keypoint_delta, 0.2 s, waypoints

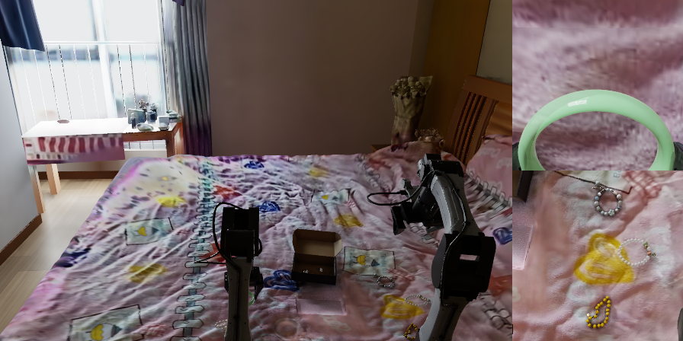R 440 566 1008, -5 89 45, 99 0 11, 94. L -42 853 1085, -4 100 1, 100 4 7, 77. Camera 897, 0 36 93, 100 0 0

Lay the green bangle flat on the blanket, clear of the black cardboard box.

R510530518512511477494504488 L502468505495500508504501508
